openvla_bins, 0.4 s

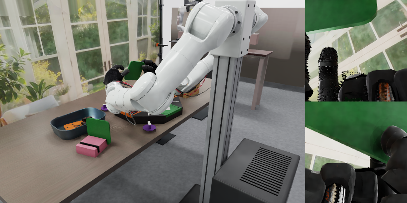R -58 -204 1254, -62 -24 -75, 63 42 -65, 2, tips 3 -147 187, 8 -142 176, 0 -131 118, 8 -123 102, 20 -127 101. L -142 -163 1169, 70 -49 52, -71 -36 61, 22, tips -27 145 189, -12 164 182, -19 132 96, -3 134 89, 8 132 78. Camera 550, 0 -92 -38

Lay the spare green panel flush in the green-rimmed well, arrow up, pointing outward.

128 128 128 128 128 128 0 128 128 128 128 128 128 128 128 128 128 128 128 128 128 128 136 124 141 129 130 133 68 128 128 128 128 128 128 128 128 128 128 128 128 128 128 128
